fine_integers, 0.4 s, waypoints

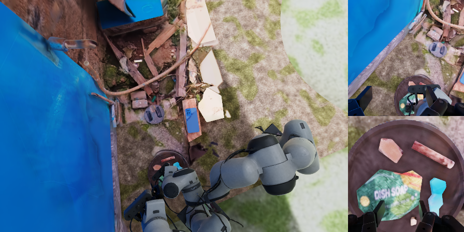R 273 277 142, 1 0 -100, 5 -100 0, 60. L 343 363 502, 47 -2 -88, 2 -100 3, 88. Camera 415 130 1429, 10 -9 -99, -67 -74 0
27300,27673,14197,-31399,-799,-234,6041,34317,36256,50161,30241,394,7546,8839

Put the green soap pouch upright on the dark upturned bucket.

24673,17855,20093,-31417,-937,5,5977,34315,36257,50159,30241,395,7546,8840
